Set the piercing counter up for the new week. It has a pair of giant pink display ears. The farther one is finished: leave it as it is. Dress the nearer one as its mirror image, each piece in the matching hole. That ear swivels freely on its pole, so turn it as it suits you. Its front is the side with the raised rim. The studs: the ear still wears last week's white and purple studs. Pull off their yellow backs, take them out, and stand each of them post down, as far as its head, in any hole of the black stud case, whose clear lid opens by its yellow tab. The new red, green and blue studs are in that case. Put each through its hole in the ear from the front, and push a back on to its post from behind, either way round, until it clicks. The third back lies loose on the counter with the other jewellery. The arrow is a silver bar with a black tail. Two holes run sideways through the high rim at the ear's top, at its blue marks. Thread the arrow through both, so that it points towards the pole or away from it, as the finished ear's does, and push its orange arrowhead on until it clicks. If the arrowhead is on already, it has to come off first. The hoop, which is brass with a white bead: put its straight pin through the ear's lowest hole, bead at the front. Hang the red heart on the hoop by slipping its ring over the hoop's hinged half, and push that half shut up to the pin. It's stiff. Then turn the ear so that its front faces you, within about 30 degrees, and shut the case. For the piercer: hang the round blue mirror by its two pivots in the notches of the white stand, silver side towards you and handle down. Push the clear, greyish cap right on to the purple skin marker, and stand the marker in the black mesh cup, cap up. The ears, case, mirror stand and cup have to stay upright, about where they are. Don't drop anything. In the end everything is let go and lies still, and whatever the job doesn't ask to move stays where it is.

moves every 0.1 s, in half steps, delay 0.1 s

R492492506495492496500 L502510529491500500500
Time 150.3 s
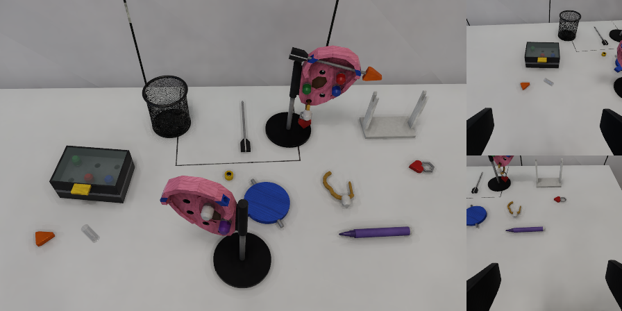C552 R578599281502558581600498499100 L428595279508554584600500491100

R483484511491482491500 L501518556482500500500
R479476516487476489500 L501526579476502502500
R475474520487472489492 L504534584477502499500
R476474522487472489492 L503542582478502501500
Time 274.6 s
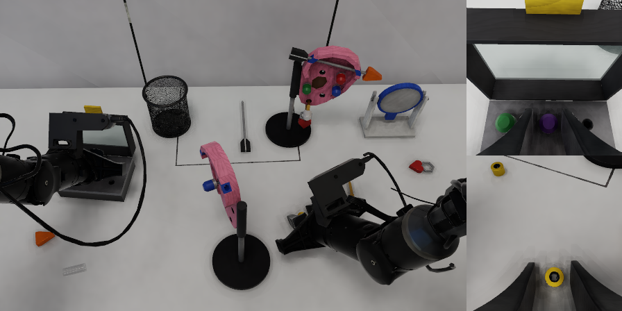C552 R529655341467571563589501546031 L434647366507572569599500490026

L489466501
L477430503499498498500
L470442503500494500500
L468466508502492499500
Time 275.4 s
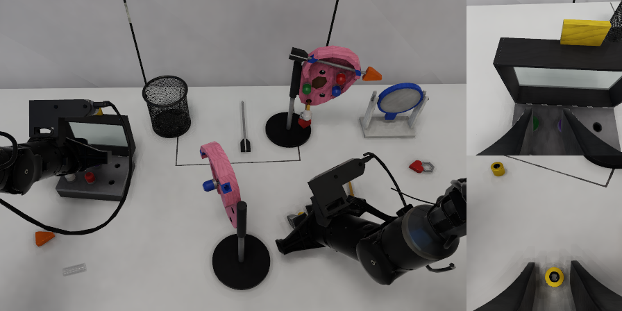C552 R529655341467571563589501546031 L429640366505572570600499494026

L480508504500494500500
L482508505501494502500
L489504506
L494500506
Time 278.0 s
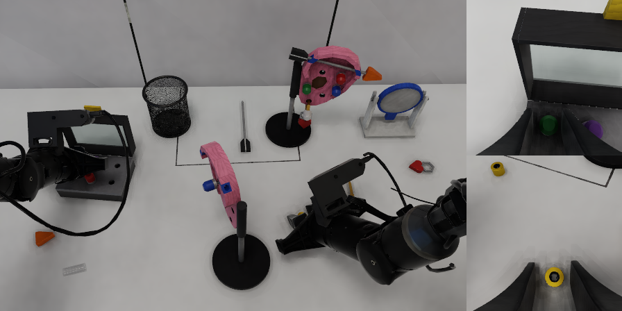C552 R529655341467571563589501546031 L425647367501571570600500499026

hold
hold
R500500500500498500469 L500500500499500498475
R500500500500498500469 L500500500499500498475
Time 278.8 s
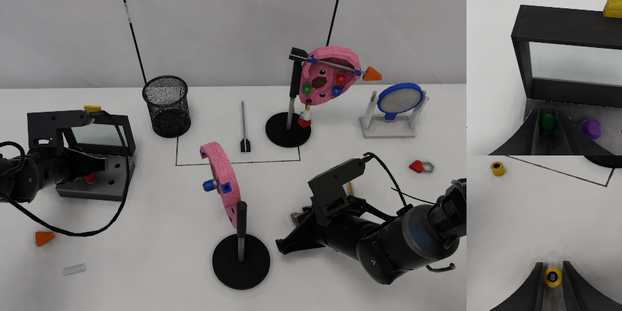C552 R529655341467571562589501546016 L425647367502571570600499499015

hold
hold
R503470501500502500490 L500494500
R507440501497504499490 L500488500
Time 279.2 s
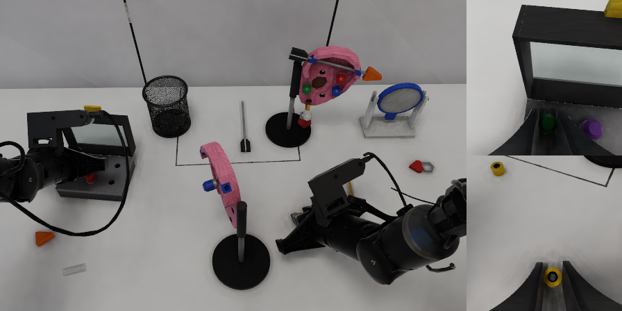C552 R530655341467571562589501546016 L425647367501572570600499499015

R508416502496506500490 L501484497
R506434508499506503490 L501484497
R512450510492516506490 L501478497
R521460509485528510490 L501472497
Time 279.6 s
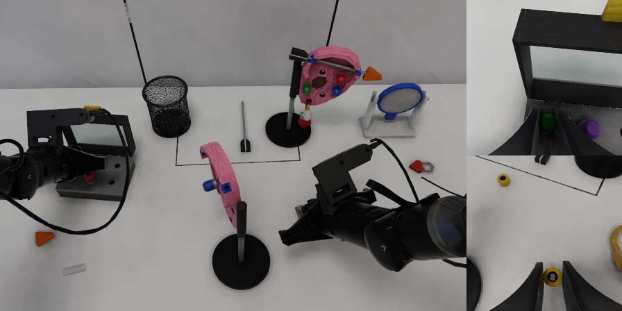C552 R531646340469574559589502545016 L425646367501572569600499499015

R524474507476536515490 L502458499
R522488504474538516490 L502448499
R516498500475534518490 L518438491502498492490
R512500501478532518490 L536430483505494484490
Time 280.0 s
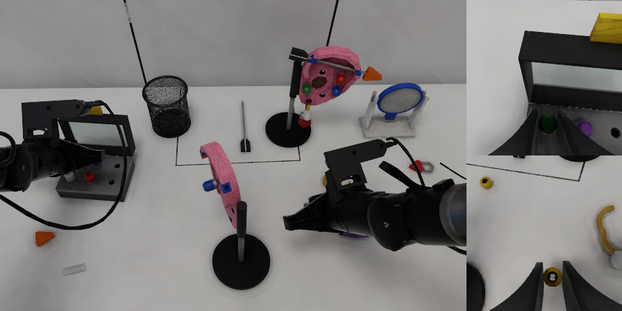C552 R534645338475581553595512528016 L425641367501573569600499499015

R506496503483526516490 L542434482508492480490
R504496503483526516490 L557444472507490476490
R501496502482526517490 L563456462505486468490
R501496502483524516490 L558466464504486469490
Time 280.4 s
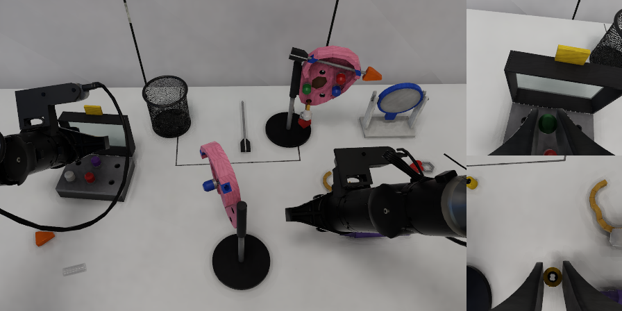C552 R535646337476586546597521512016 L432631364506570571599489503015

R497496499483526518490 L558466460503486467490
R495498498481526519490 L561464456504484464490
R494498501483522516490 L548470463504486469490
R490496498482522517490 L552470461503486467490
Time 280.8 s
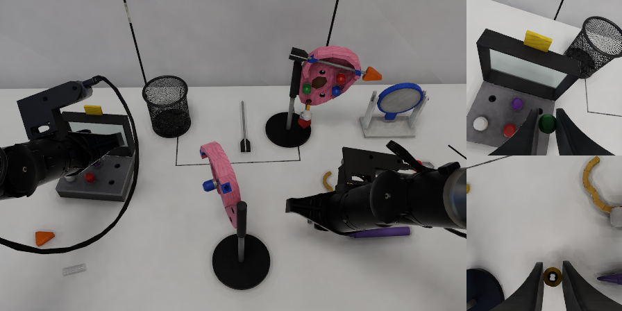C552 R535647335474589538596529496016 L442627357512568572595472511015

R488496495479526520490 L556468456503484462490
R490494498484520517490 L542472468505486470490
R486492499483522518490 L542472468505484468490
R480490497478524523490 L549470465504482461490
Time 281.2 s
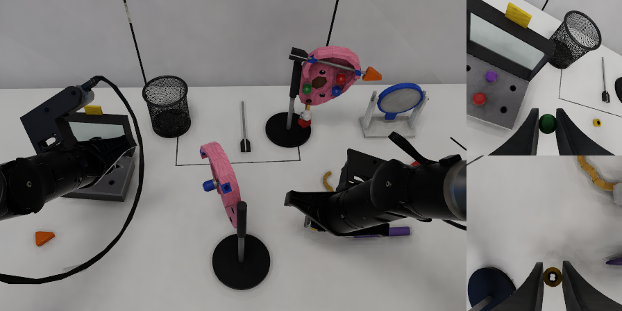C552 R534647332471590531592536482016 L451624350519566573588456518015

R475486495474528528490 L559468457503480455490
R469484494472530528490 L562468455502480453490
R466478496471528531490 L560472455500478453490
R464474496471528531490 L556474456500478453490
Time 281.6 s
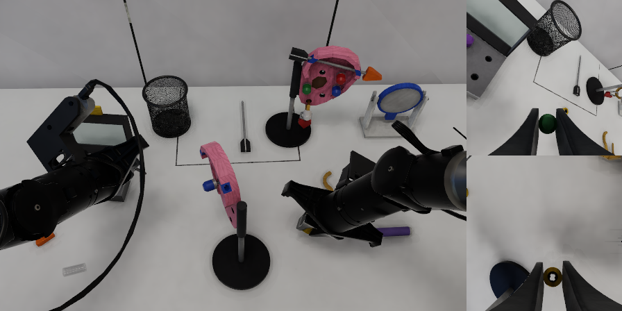C552 R530646330463590522583543465016 L461621343526562574574438526015

R461468498472526533490 L552476457498478454490
R458466498472526533490 L548478454498478454490
R455460501473524535490 L541482453496478454490
R454456504472524537490 L535484452493476454490
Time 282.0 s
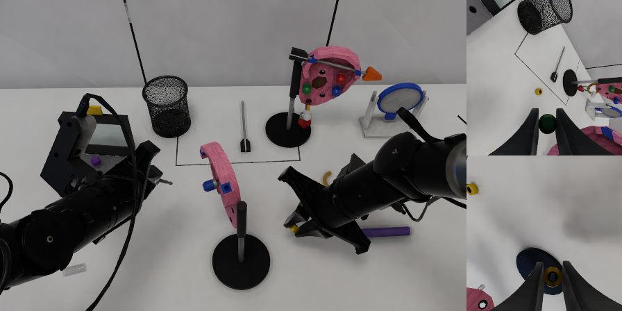C552 R524642328451586513569548446016 L471619335533557575553423536015

R454450507473522539490 L529490457492476455490
R455444508473522539490 L525496462490476456490
R456438510473520539490 L522504468490474456490
R455434513474520541490 L522508473490474456490
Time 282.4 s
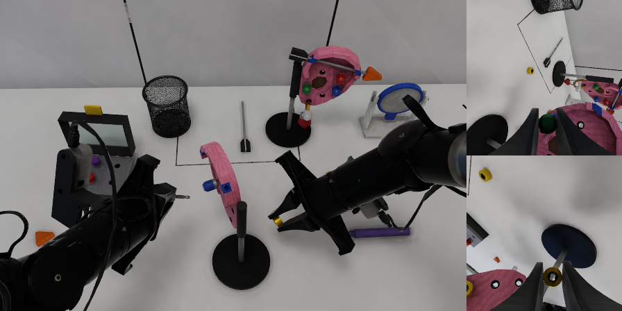C552 R516636327436576507553550432016 L477619327537554576528416547015

R442438506479516536490 L518512479491476457490
R436446498485512531490 L516518483491478462490
R442456497489510522490 L514516488494484472490
R460470497494506514490 L519514485493486470490
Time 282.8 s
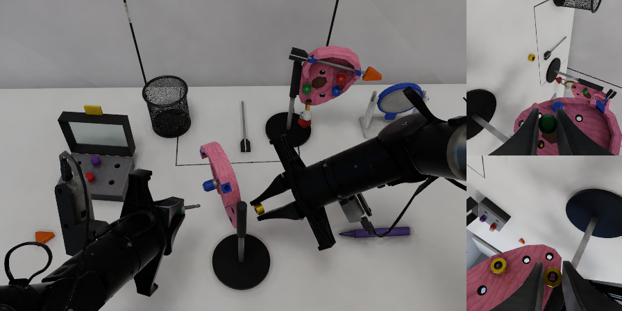C552 R508628327424565504538549422016 L480621323538551577501416555015

R480480504498504508490 L525514482493488465490
R490486507501502506490 L519510485495492473490
R493486508 L521506493499494480490
R493488508 L522502499501498488490
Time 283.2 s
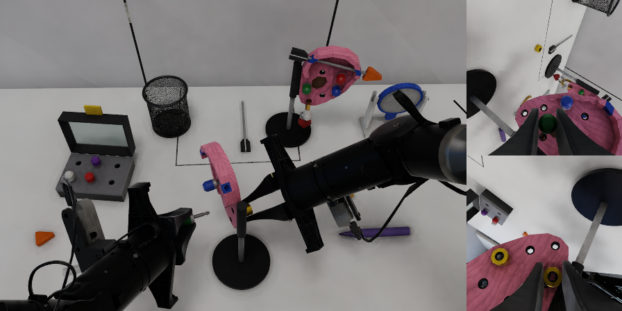C552 R505627326422563504536549420016 L484623320541549577483421559015

R495488507 L523500501502498490490
R496490505 L526496502502500490490
R497494504 L527494504503500489490
R499496503 L525494505503500489490
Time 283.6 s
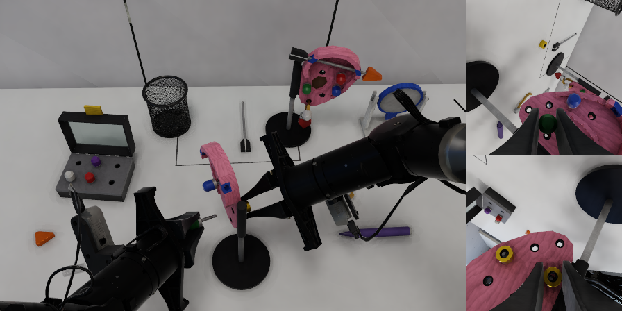C552 R504626327421561504534549420016 L486625320542548577478423560015

L525492505504500491490
L522492504502500492490
L518492504503500494490
L511492503
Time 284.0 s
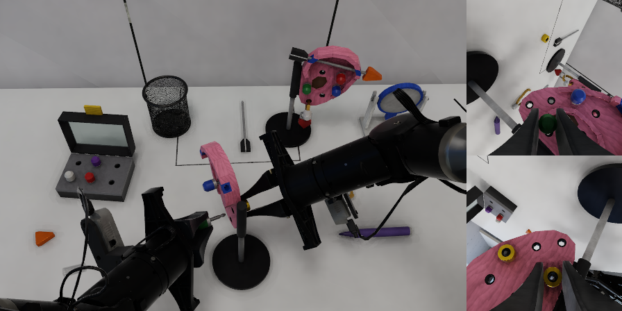C552 R504625327421561504534550420016 L489625320543547577475424561015

L508492502
L506492503
L506492503
L506492503
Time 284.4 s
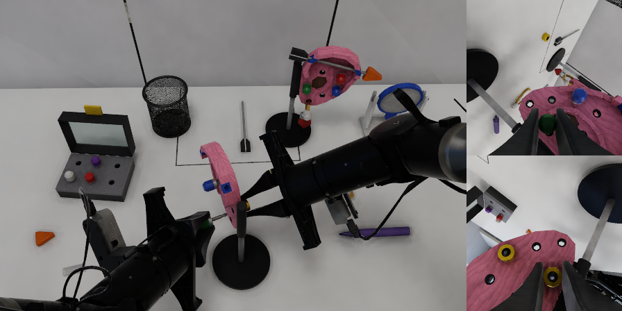C552 R504625327421561504534550420016 L490625320543547577474425561015

L505492502
L504494500
hold
hold
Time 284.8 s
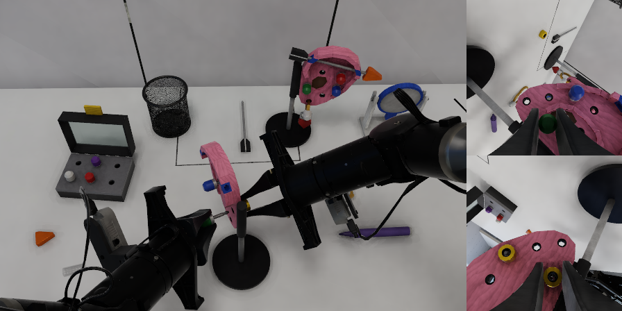C552 R504625327421561504534550420016 L490624321544545578474424559015

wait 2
R494498497 L501500502
R488498495500502500490 L504498503500502500490
R488498495 L504498503
R494498497
hold
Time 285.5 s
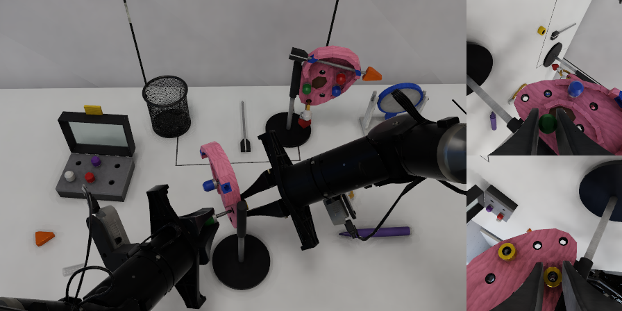C552 R503625327421561505534550420016 L491623321545545578474423559015

L498504501
L498504501
L497504499
L497504499
R498504496 L497504499
hold
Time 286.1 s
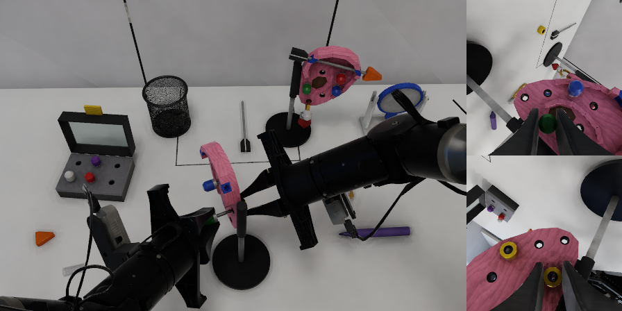C552 R503625327421561505533550420016 L492623321545545577474424559015

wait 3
R505500502
R511500503
R511500503
R510500502
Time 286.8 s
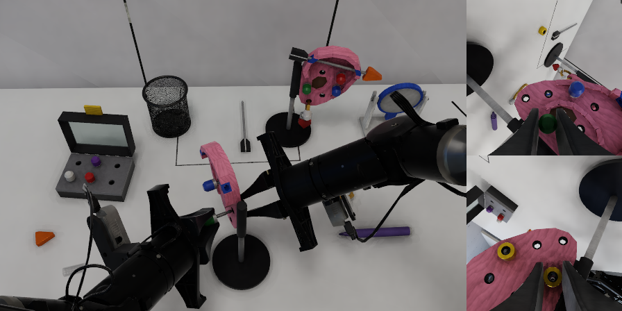C552 R503625327421561506533550420016 L491624321545545577474424559015

R507500501
R506500499
R504498498
R504498498
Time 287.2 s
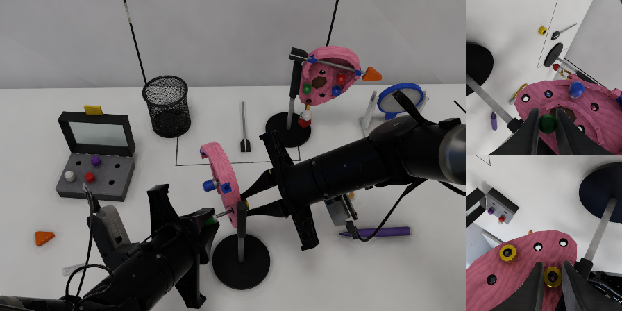C552 R504625327421561506532550419016 L491624321545545577474424559015

hold
hold
hold
hold
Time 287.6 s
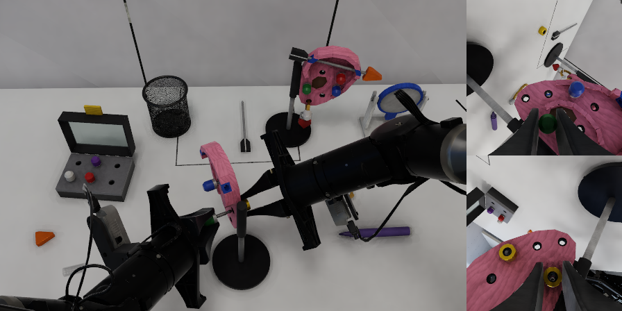C552 R504625327421561505533550420016 L491624321545545577474424559015

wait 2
R495500498
R488500495
R487500493
R489500497
R493502499
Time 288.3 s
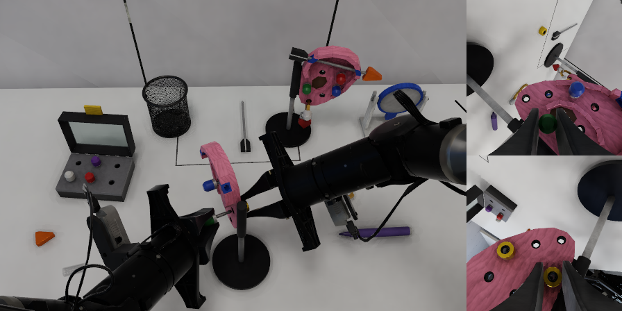C552 R504625326421561505534550420016 L491624321545545577474424559015

R496502500
R496502502
R496502502
R496502502
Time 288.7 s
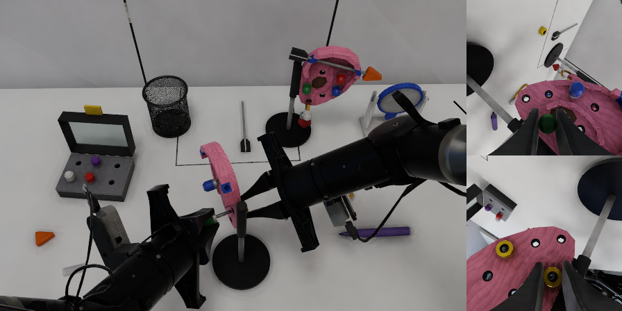C552 R503625326421561505534550420016 L491624321545545577474424559015

hold
hold
hold
hold
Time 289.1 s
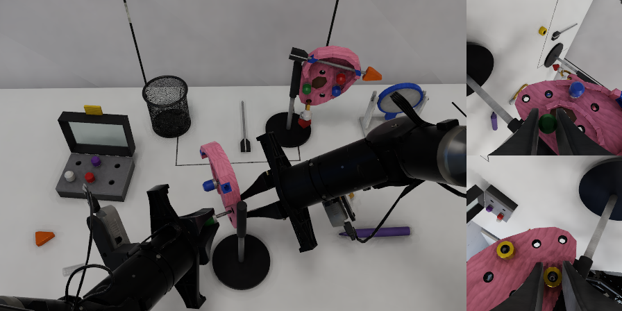C552 R503625326421561506533550420016 L491624321545545577474424559015

L503500501
L504502503
L509500504
L514500506
L518500508
L521500509
L514500509
L507500505
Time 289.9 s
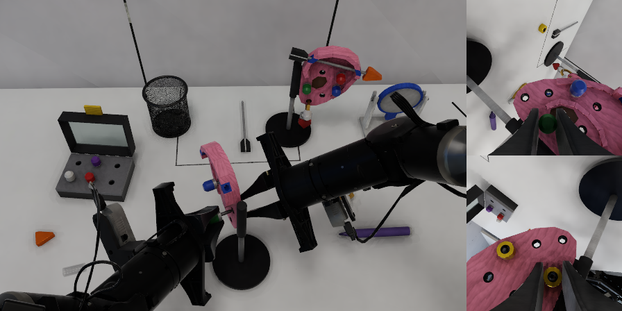C552 R503625326421561506533550420016 L493624322545545577474424559015

L506500503
L504500503
L504500503
L504500503
L504500503
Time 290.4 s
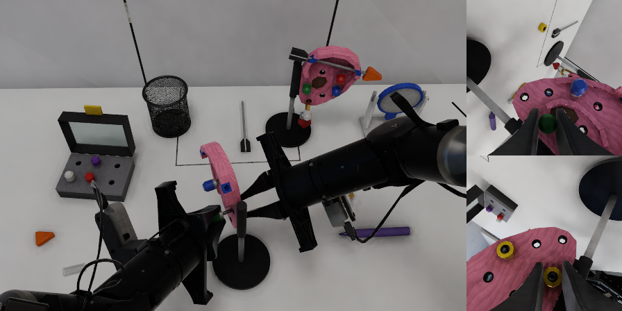C552 R503625326421561506533550420016 L494624322545545577474424559015

hold
hold
hold
hold
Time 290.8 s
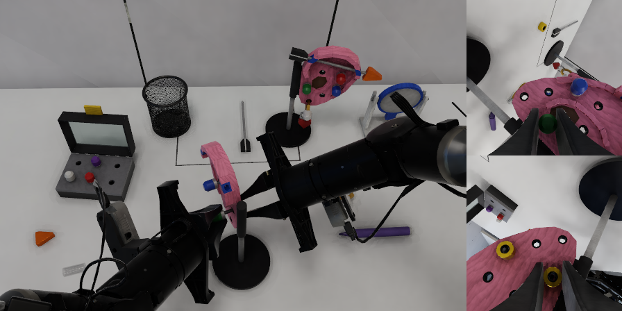C552 R503625326421561506533550420016 L494624322545545577475424559015

L505500502
L512500505
L514500506
L515500508
L512500505
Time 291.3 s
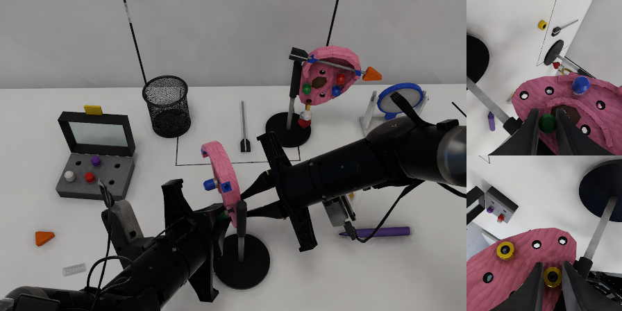C552 R503625327421561506533550420016 L496624323544545577474424559015

R498498496 L508500502
R498498496
R498498496
hold
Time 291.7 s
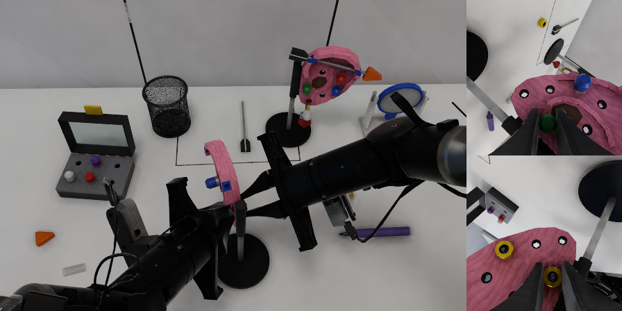C552 R503625327421561506533550420016 L497624324544545577474424559015

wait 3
R499498498498498501514 L500500500500500500514
R499500498498498501509 L500500500501500502509
R499500498500498500505 L500500500501500502506
R503502505
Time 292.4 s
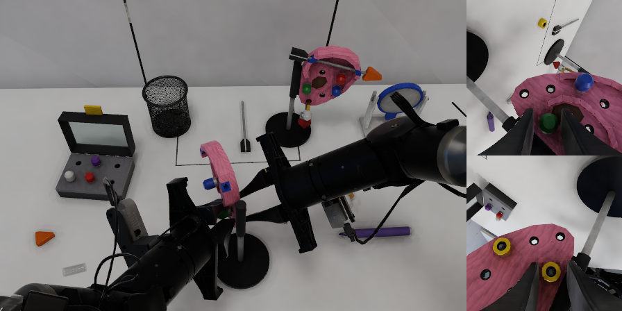C552 R503625325420560504533549420025 L497624324544545577475424559024

R503502505
R503502505
R503502505
R501502506
R527504508507498496500 L470498500502502504500
R551506511512494496500 L440498498505504509500
R566508510514492497500 L423498496508504511500
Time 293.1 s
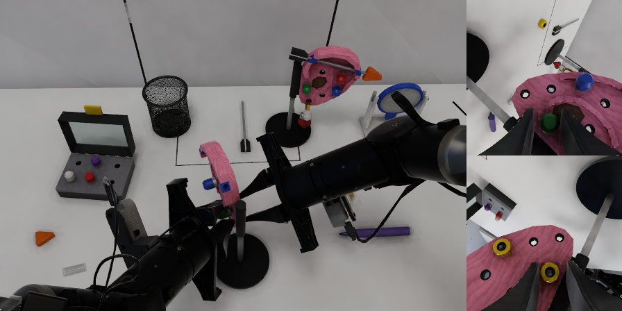C552 R504625326421561505534551421024 L495624323544546577476423559024

R564510488523484497500 L416496508513508520500
R556510470529478496500 L416496520517512527500
R538506469525480496500 L440492519515512524500
R536506465528478497500 L440498511515514528500
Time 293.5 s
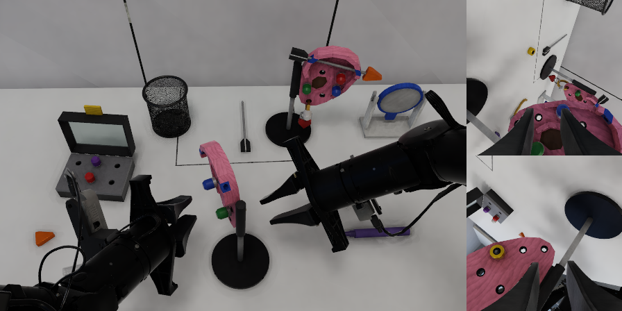C552 R514627326422563506542559430024 L482624326541545579487417554024

R540508460531476495500 L431502507516516534500
R531506470523482497500 L443504503512512527500
R530506471526480498500 L440506498512514530500
R530508468530476497500 L429508495512516535500
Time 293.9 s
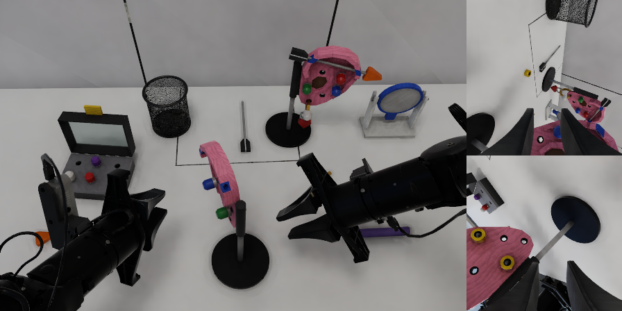C552 R519629321424564507551566445024 L472624328540545580504412548024

R531510470537470494500 L416514488512518544500
R526510477537470494500 L417520481509518547500
R519508490540470494500 L422522478508518548500
R515510499539468493500 L427524478508518548500
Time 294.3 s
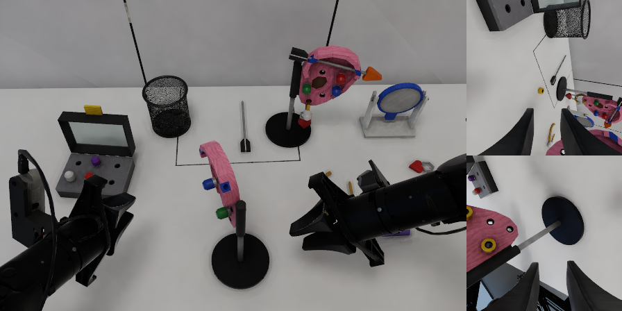C552 R524631317424565507560573467024 L459627327536549579528413541024

R508510511539468493500 L435522485505520547500
R505510522538470491500 L441522491505520547500
R498512539538470491500 L448520500503520548500
R492512549540470490500 L452518508504520550500
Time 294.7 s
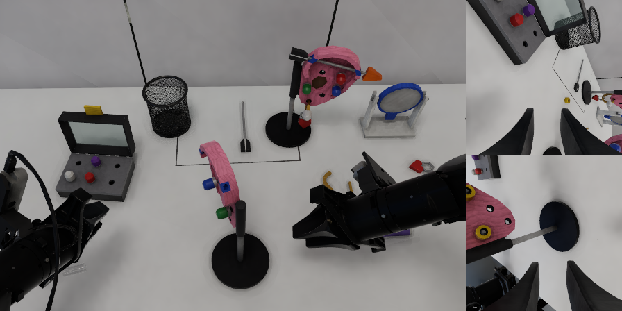C552 R525632319425566507566575495024 L448630326530555578553423534024

R484514556540468490500 L456516519504518550500
R478514557538468491500 L460514531505518547500
R475516559538468491500 L465514541503518548500
R474516557538468491500 L467514549502518546500
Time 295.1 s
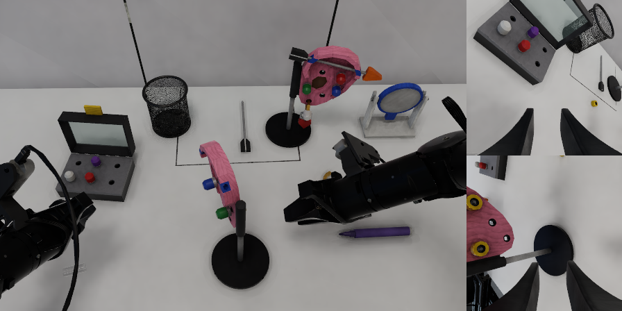C552 R522634329427568509568570522024 L441632330523560577576439524024

R473516555538468491500 L471516556500518547500
R471516556537468489500 L473518560499516546500
R468518555537468489500 L477520562498518544500
R467518554540468490500 L478522561497520545500
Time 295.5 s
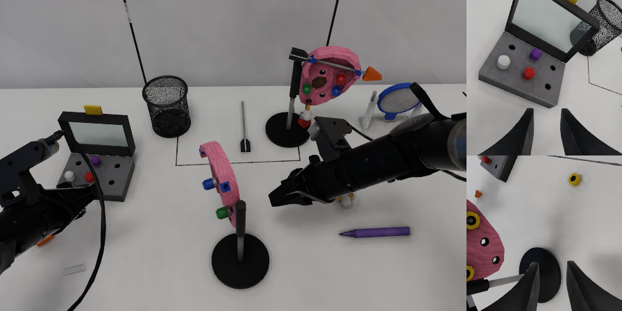C552 R517636339429569510565560548024 L437634340516564575591461514024

R466520552540468490500 L483524561496522543500
R466520552540468490500 L485526560493524542500
R465520553538468491500 L487528557492524540500
R464520551538468491500 L489530556492526540500
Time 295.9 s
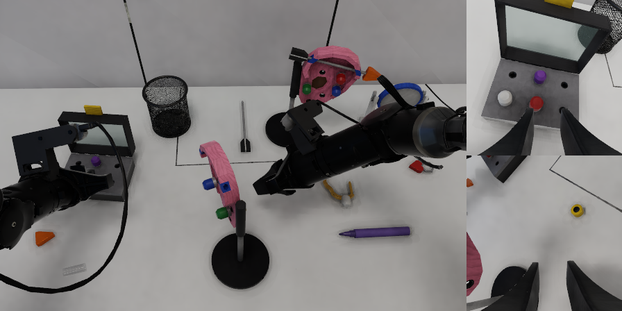C552 R511640348430570512556544570024 L435638351510568572599485500024

R462520548538468491500 L491522534494516526500
R461520546538470491500 L494514514496508514500
R475514529526480493500 L494506501
R477512526524482494500 L495504498
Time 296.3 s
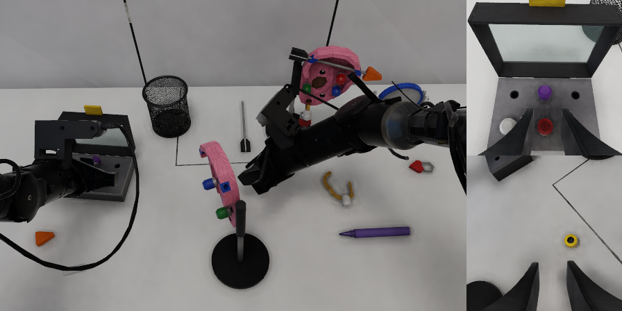C552 R504643355431571514544526586024 L434641357507571570600500490024

R477512526524482494500 L495502498
R476512527524480494500 L495500498
R483508518518486495500
R485506515514490497500
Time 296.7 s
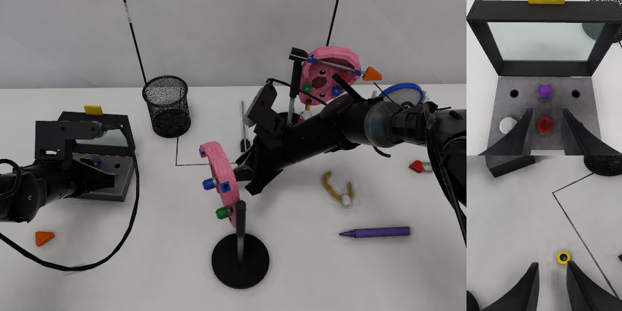C552 R501645359431571515535514592024 L434641357507572569599500490024

R487506514514490497500
R486506516514490497500
R487506514514492497500
R487506514512492498500
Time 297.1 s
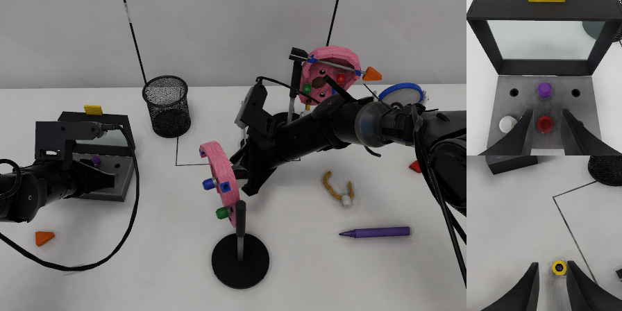C552 R498647361431571516530508595024 L434642357507572569600500490024

R487504514512492498500
R489502513511492499500
R493500508508496498500
R498500505
